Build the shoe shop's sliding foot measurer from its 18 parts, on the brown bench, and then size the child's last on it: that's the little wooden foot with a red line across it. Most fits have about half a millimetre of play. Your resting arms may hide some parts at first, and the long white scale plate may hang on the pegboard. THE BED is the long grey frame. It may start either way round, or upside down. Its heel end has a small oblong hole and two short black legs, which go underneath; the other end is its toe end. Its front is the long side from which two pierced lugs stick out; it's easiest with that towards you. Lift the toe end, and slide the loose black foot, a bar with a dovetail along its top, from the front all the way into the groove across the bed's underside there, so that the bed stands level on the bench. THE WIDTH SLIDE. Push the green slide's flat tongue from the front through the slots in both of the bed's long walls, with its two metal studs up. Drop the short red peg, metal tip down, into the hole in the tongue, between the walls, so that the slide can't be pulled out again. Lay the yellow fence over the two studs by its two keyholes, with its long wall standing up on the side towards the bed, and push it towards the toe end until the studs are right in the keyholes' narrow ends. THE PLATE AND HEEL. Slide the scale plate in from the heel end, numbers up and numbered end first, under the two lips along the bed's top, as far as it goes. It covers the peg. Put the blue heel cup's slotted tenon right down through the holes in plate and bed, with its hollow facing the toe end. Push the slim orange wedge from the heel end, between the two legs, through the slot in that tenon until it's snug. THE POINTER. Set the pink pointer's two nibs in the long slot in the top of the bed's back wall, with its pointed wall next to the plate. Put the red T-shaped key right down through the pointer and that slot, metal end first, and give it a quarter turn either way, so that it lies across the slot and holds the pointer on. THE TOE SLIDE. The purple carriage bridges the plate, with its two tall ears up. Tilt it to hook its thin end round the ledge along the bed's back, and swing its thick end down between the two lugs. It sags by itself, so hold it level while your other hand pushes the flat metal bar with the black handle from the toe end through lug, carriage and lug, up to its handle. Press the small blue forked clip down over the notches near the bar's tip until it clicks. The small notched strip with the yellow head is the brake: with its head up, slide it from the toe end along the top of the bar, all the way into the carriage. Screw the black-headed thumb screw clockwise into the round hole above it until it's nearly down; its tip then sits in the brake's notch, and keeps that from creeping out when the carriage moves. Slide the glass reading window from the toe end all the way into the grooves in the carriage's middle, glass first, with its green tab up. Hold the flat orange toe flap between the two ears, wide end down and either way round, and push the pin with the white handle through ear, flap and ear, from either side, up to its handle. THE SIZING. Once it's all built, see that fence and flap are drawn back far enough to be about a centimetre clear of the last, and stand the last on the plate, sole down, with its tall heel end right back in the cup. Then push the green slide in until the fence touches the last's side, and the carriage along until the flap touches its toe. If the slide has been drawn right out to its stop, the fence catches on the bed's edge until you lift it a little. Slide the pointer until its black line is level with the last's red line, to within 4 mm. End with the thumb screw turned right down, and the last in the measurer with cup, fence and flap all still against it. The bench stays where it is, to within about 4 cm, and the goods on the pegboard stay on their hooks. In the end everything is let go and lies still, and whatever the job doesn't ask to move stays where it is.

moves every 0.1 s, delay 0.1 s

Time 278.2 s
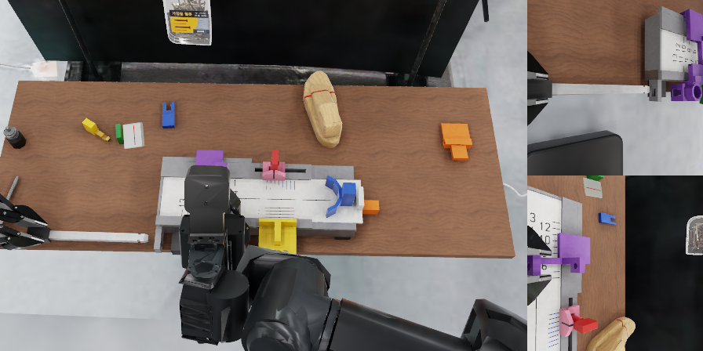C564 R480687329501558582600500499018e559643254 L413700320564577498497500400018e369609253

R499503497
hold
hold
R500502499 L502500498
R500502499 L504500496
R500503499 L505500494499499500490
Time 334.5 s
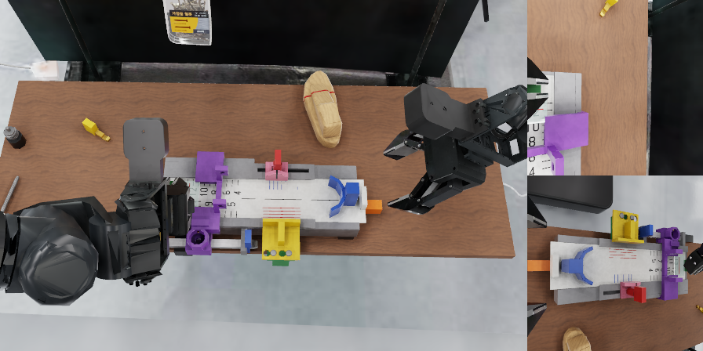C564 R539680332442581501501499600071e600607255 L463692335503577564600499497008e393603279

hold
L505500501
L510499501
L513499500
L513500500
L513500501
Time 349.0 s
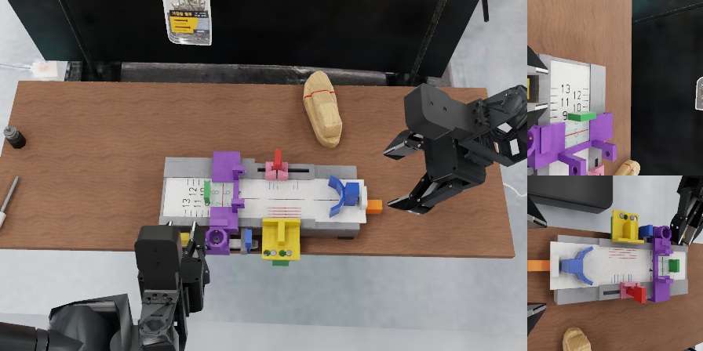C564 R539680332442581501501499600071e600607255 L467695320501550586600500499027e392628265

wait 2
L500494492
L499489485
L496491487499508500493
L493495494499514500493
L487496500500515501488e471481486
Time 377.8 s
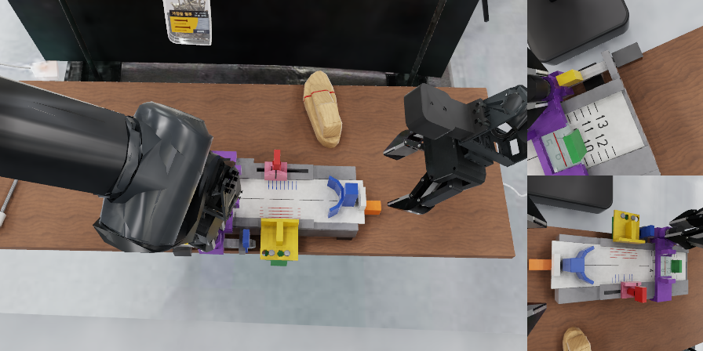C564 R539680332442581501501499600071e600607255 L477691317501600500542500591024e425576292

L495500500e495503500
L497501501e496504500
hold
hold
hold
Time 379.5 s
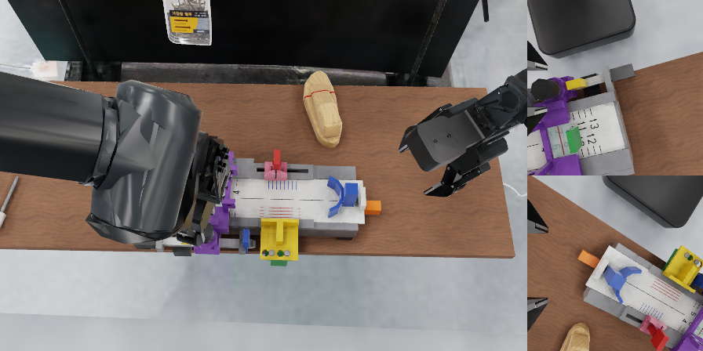C564 R550681337466594502450480585061e598603260 L474682317499600500520500598035e419575291

R516506511508486492495 L506499500500449498500e498547500
R516506511508486492494 L505500501499448498500e495538498
R516506511509486492500 L503500500499445498500e489525496
R516506511509486492494 L500500502499439500500e479517494
R516507510508486492495 L496500504499433501500e468516490
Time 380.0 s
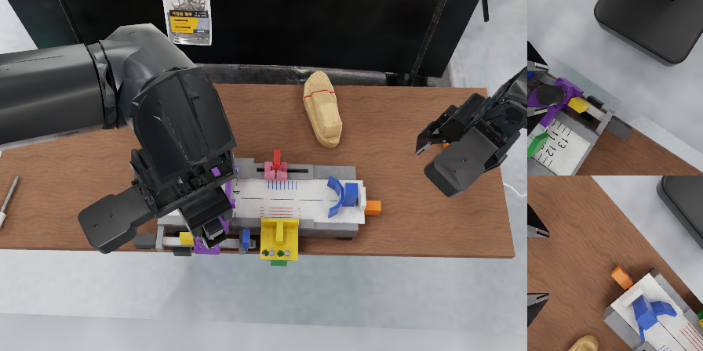C564 R559685342479597509427479565053e594602264 L477681316502600500443501582035e417590291

R515507511508485492494 L491501503498429503500e461519486
R515506511508485492500 L488503498496431503500e460521483
R515506511508486492494 L491503493496437502500e467522483
R514507510508486492495 L496501493497440500500e476523485
R513507510508486492500 L500500494498445499500e486523488
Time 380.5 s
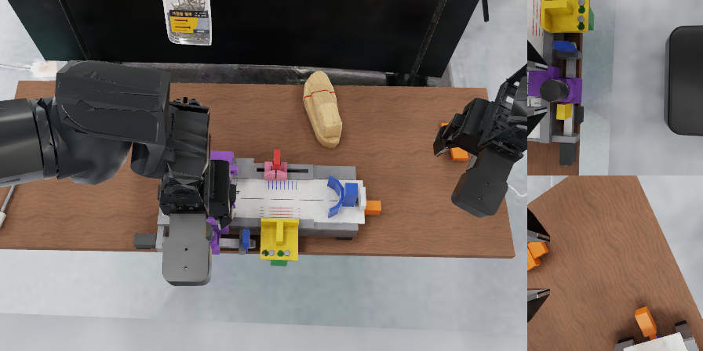C564 R567689347491598519409484539045e592601266 L476682318500600501400500491035e403598286

R507503506504492495500 L500500494499463499500
R507504505504491495500 L502500494499462499500
R510507508507487493500e501503498 L502500497499456500500
R506505503504492495500e502504497 L504500496499471499500
R504506502504492497500 L505500496500469499500
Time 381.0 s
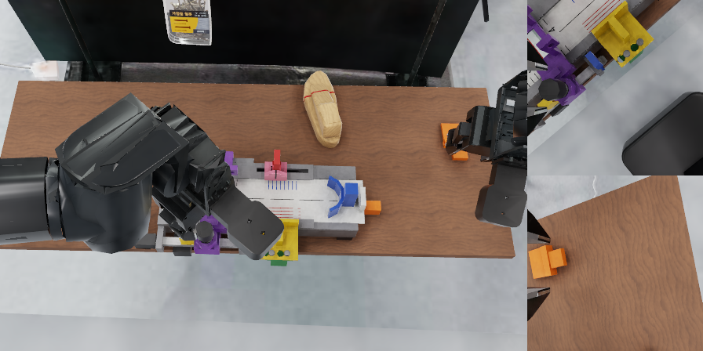C564 R573692351498596529402492518043e591600267 L475682317499600500435499424035e402607283

R509512506507488494500 L502499500500454500500
R510518507507487493500 L505499496500449499500
R504513502503493496500 L495500497503464495500
R500506498 L486500498505481492500
L476502498506485491500
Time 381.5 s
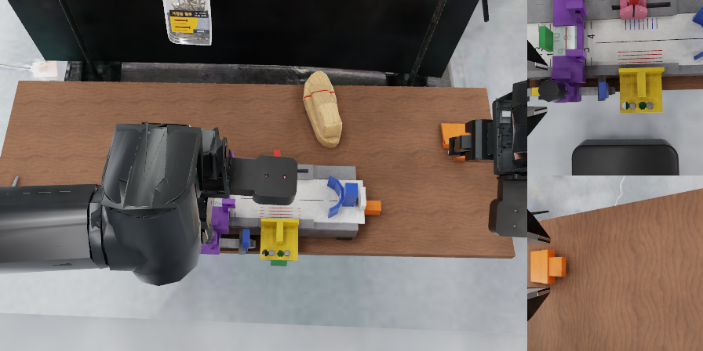C564 R576697353501593537400500502043e591602267 L473681317503600504497504400035e408617281

L474503498507485491500
L470506496507485491500
L468508494506485491500
L467510493505485490500
L465507496506484491500
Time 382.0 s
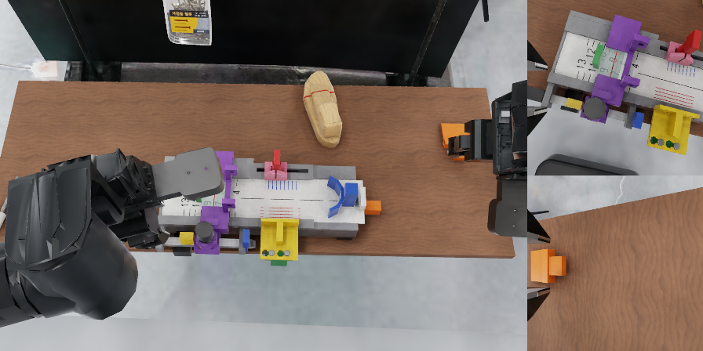C564 R576697353501593537400500502043e591602267 L458683318516597520525516404035e394631263

L477505496503490494500
L478506497504491494500
L471505500507488493500
L474507496503490495500
L474506496503490494500
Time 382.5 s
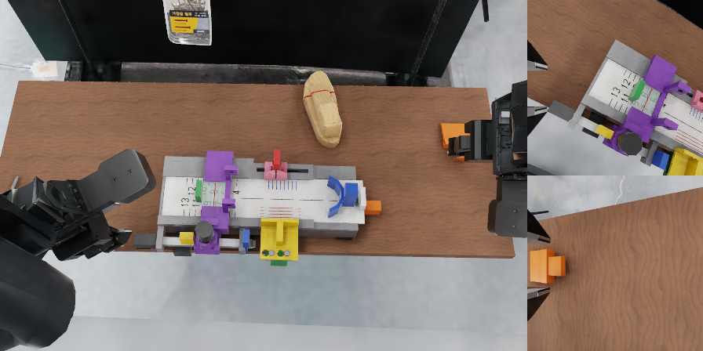C564 R576697353501593537400500502043e591602267 L444685318522592533546520413035e388641243

L469505500506488493500e507519451
L474506497504490495500e509516460
L474509494503490494500
L468506499506488493500
L472507497504489494500
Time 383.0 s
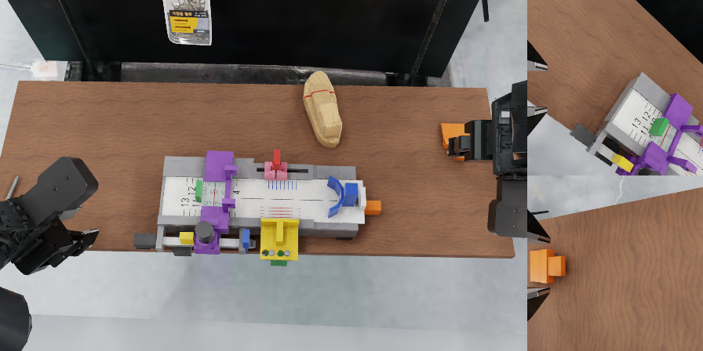C564 R576697353501593537400500502043e591602267 L431687319525585545562522425035e390647224

L472507497504489494500
L467507499506487493500
L471507498504489495500
L471507497504489495500
L467506500506487493500
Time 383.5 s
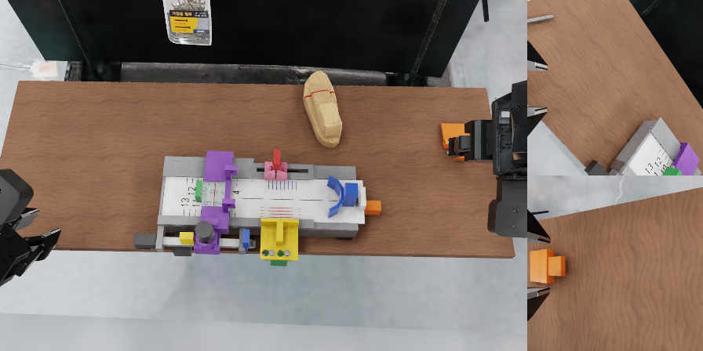C564 R576697353501593537400500502043e591602267 L417690319525578557577520440035e397651209

L474507498504490495500
L473506499504489494500
L471506501506488493500
L475506499504490495500
L481506499504491495500
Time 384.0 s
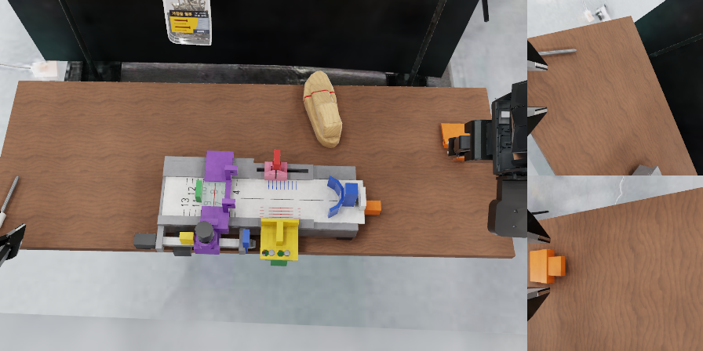C564 R576697353501593537400500502043e591602267 L404692320521570568589515457035e405654202

L481505501505490495500e504500493
L481507499504490495500e499498493
L485504499502494498500
L490505501502495498500
L492505503503495497500
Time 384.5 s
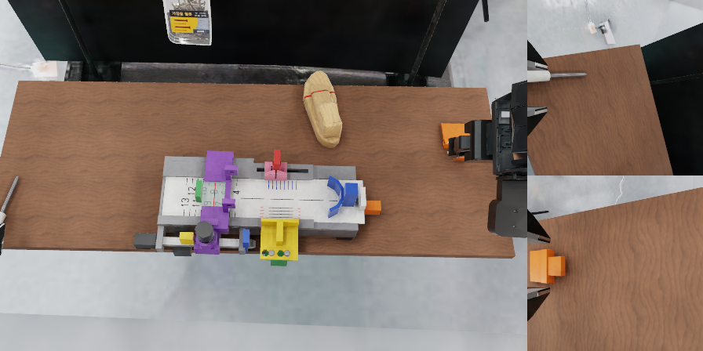C564 R576697353501593537400500502043e591602267 L397695321516564575595511471035e407654199

L493505503502496497500e495498499
L493504504502496498500e491497499
L493505502502496499500
L495506502501496498500
L494505502501496497500e495498500
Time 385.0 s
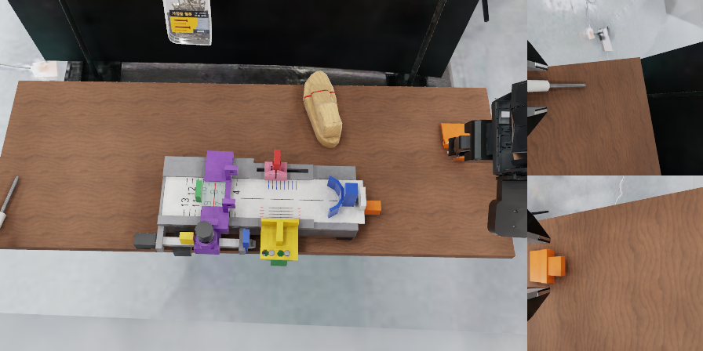C564 R576697353501593537400500502043e591602267 L394697322513560579597508478035e407654199

L496501503502498498500e493497499
L497501500
hold
hold
hold
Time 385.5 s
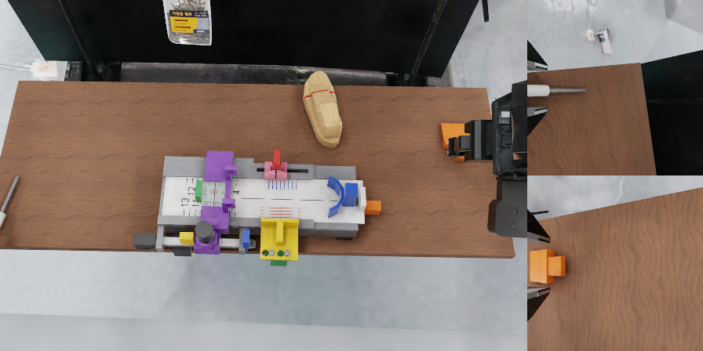C564 R576697353501593537400500502043e591602267 L392697323512559580598506480035e406653200

R500510503 L501507505494500499500
R499519506 L502514511488499498500
R498522505499499500500 L503511517489499498500
R498519505 L502509516491500498500
R500515504 L502509512495500499500e490498519
R499513503 L501508510e493498511
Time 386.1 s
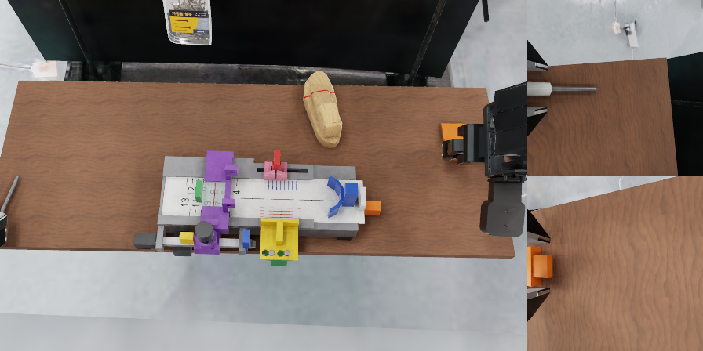C564 R576705356500593536400499502043e585606270 L393704327513571569598500481035e403654210

R500507501500500500460 L501506505500500500465
R499502500500499500460 L501501503500500500465
R500500500500499500470 L500498502500500500477
R500500500500500500477 L500499501500500500487
R500500500500500500477 L500499502500500500487
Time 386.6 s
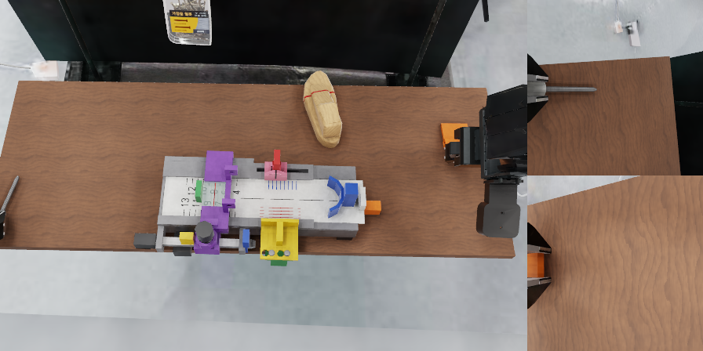C564 R575708356500593536400499502023e582607271 L393706328513572568598500481014e401654212

R500500500500500500477 L500499502500500500487
L500499501
L501499501
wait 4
R501490500 L500489501
R501480500 L500479501
R501481503 L498483502
R500490504 L499493501
R500497501 L499500500
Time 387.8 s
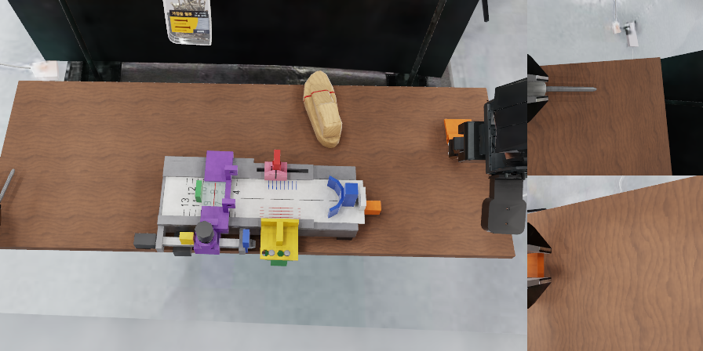C564 R576703356500593536400500502024e585605270 L393701329513572568598500481014e400653213

R500497501
R500497501
R500497501
R500497502
R500497502
R500497502
R500497502
R500497502
R500497502
R500497502
R496487498496505504490 L513483496501499500490
R492476495492509508490 L526466492501498500490
R492475498493509508490 L534469490
R492480499494508507490 L534481490502499500490
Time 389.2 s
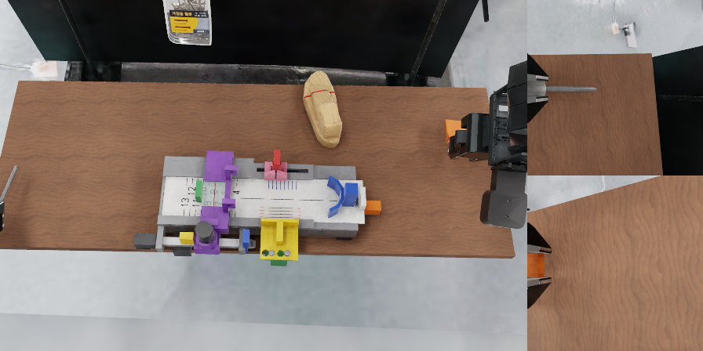C564 R573698354496596529401492510024e584603271 L399693327512572569599500483014e403654211

R492484497494508507490 L535489489
R495489500497505504490 L523494492
R494490498497505504490 L523494493500499500490
R490489494494506506490 L529494489
R490487495493507507490 L539492488500499499490e513502491
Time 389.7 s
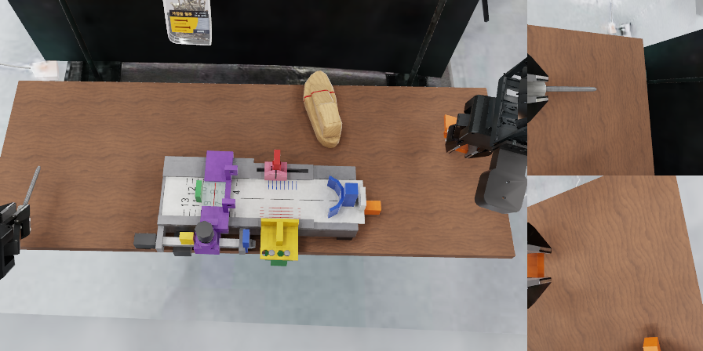C564 R569692351488597520404483523024e583601273 L412687322510571570599501485014e410656209

R494491499496505504490 L523496492e503500493
R492491499497505504490 L522497492
R489489495494507506490 L529496489500499500490
R489489493493508507490 L538494488
R493494496496504504490 L524498491
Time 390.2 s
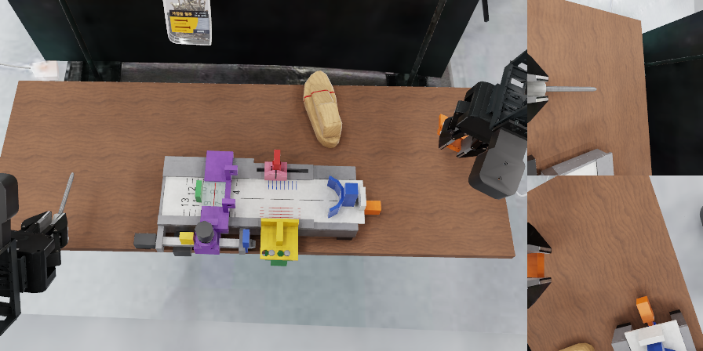C564 R565686349479597513410476536024e580601274 L427684318509570571599501487014e417658206

R492495495496504504490 L524498492500499500490
R488492493494507506490 L529497490e510500492
R487491492493508507490 L540496488500500499490e511499491
R494496494495504504490 L521498492
R493496495495504504490 L526499491
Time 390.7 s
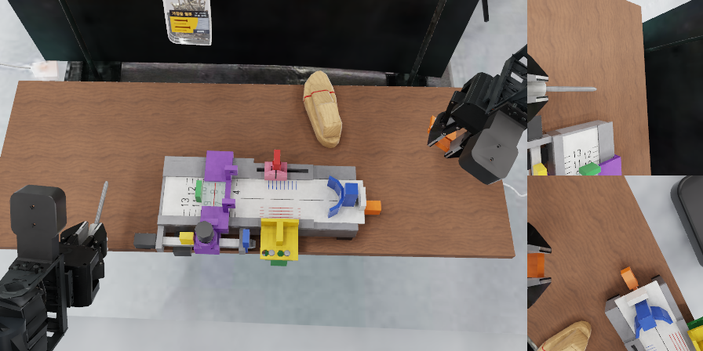C564 R559681347471595506417471548024e581602274 L440681314507569572599501489014e423658203

R487493494494507506490 L530498489500499500490
R485492492493508507490e513508490 L539498487e512498490
R493497493495504504490 L525499492500500499490e501499494
R492497494496504504490 L523499493501500500490
R486494493494507506490 L529500491501498500490
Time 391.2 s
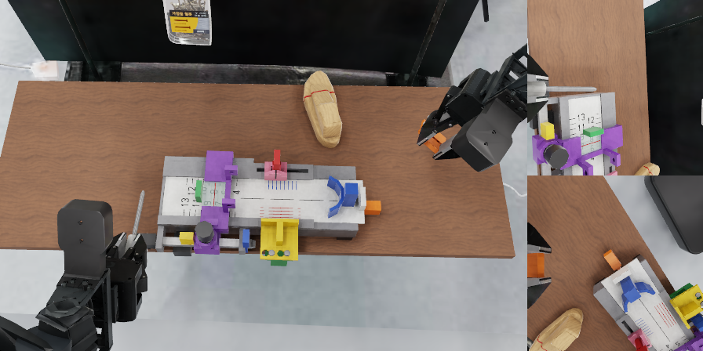C564 R554677345462593501425469559024e583605272 L453680309506568573600501491014e428658200

R485493491493507507490 L540501487
R492497493495504504490 L526501491e500500499
R491497494495504504490 L525502492e498500500
R487494493494507506490 L528502494501498501490
R484494491493507507490 L539502491
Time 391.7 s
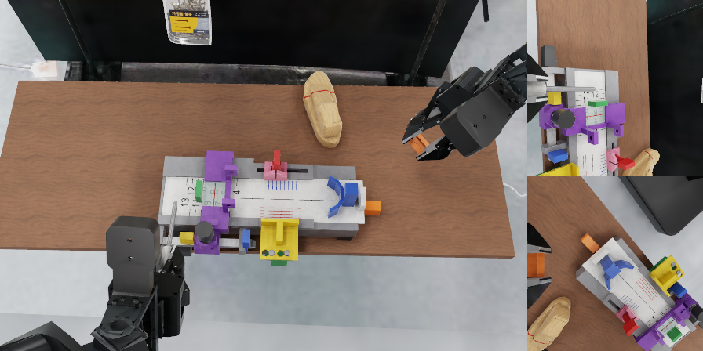C564 R547674343453588498436468570024e587606269 L466680305504568574600501494014e431657198

R492497493495504504490 L527503492e499501502
R490497493495505504490 L523510498500500500490
R484494493493508506490 L524516505
R483495491493507507490 L530519502500500500490
R480495490492508508490 L517509502e492503513
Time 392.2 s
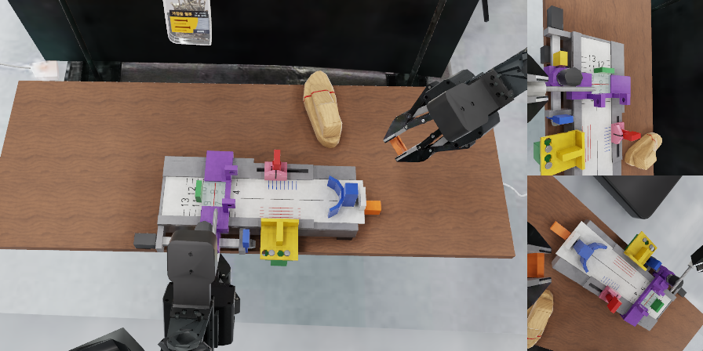C564 R539670340443582495449469580024e591607265 L480685304503567574600501495014e433657199

R476494489490510510490 L507503499e485503513
R472494488489511510490 L499499502
R472496489489511510490
R471497489489511511490 Le488501509
R471498489489511511490 Le484502512
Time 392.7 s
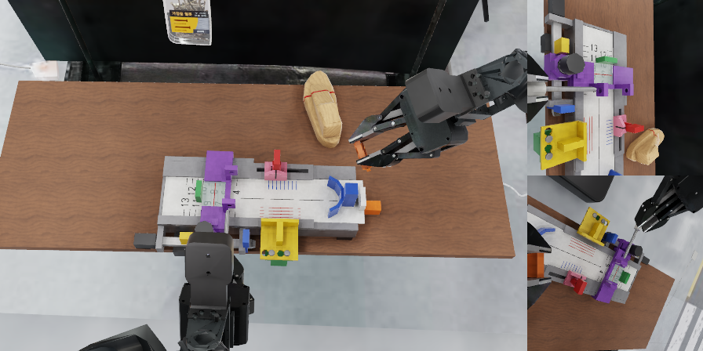C564 R526667337427568495472477593024e594609261 L483686304503567574600500496014e430658203

R470501488489511510490
R468502489489511510490
R466505489489510510490e495519493 Le488501510
R464507490489510511490e492522493 Le484500513
R476505492493506507490
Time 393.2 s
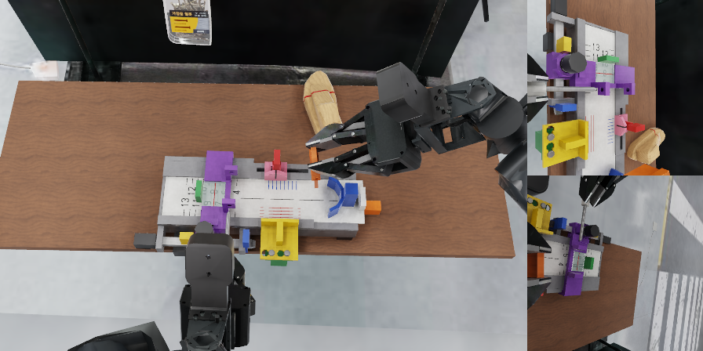C564 R510667334415552501497492600024e593615258 L483686304503567574600500496014e424659207

R478510493496503503490
R472512497497504504490
R467515493496502504490 Le487499511
R482511495497501502490 Le484499514
R487511497 L499499502
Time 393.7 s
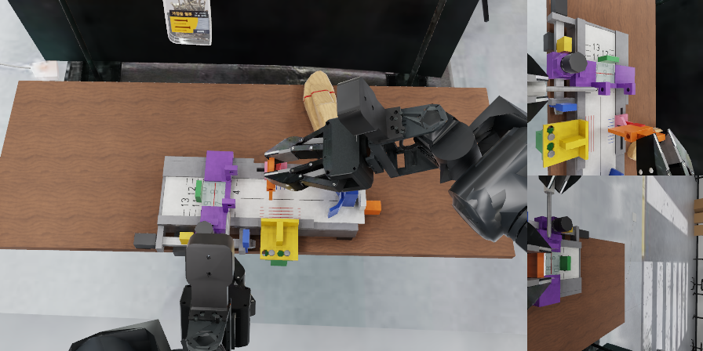C564 R497672332411546504504499600024e588621259 L483686304503567574600500496014e420659210

R489514499
R486515497
R489513498 Le493499507
R491511499 Le491499509
R493509499
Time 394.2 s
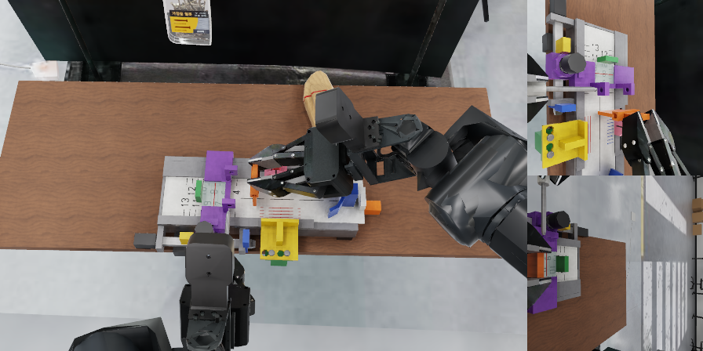C564 R492677333411545505505499600024e583624260 L483686304503567574600500496014e417658213

R494508498
R494507498
R494507498
R494507498
R496506498 Le495499506
